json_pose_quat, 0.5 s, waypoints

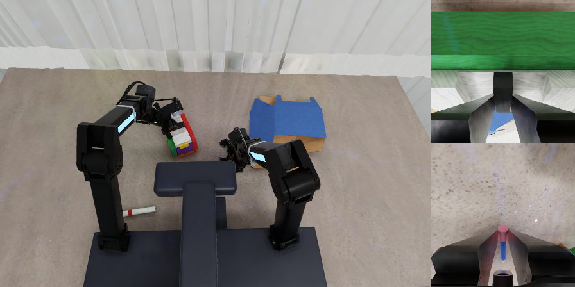R 293 -87 34, 10 36 -93, -21 92 34, 13. L 456 105 110, 21 -54 -82, 93 37 0, 18. Camera -97 -32 945, 49 -2 -87, -2 -100 1
{"right": {"position": [0.293, -0.087, 0.034], "rotation": [0.068, -0.094, 0.977, 0.179], "gripper": 0.013}, "left": {"position": [0.456, 0.105, 0.110], "rotation": [0.251, 0.533, 0.790, -0.172], "gripper": 0.018}}

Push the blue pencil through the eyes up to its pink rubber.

{"right": {"position": [0.303, -0.027, 0.024], "rotation": [0.050, -0.135, 0.928, 0.344], "gripper": 0.000}, "left": {"position": [0.462, 0.093, 0.090], "rotation": [0.230, 0.537, 0.797, -0.153], "gripper": 0.000}}
